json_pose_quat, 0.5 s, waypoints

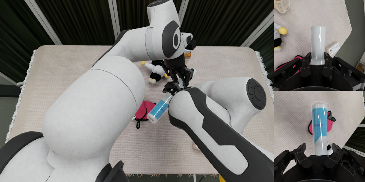R 486 -115 204, 31 34 -89, 63 63 46, 85. L 558 -158 210, -34 -37 -86, -59 -64 50, 39. Camera 258 39 812, 40 -2 -92, -3 -100 1
{"right": {"position": [0.486, -0.115, 0.204], "rotation": [0.083, 0.369, 0.899, 0.220], "gripper": 0.085}, "left": {"position": [0.558, -0.158, 0.210], "rotation": [0.241, 0.899, -0.352, -0.097], "gripper": 0.039}}

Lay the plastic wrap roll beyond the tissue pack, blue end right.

{"right": {"position": [0.487, -0.111, 0.205], "rotation": [0.088, 0.355, 0.903, 0.225], "gripper": 0.021}, "left": {"position": [0.557, -0.158, 0.210], "gripper": 0.000}}
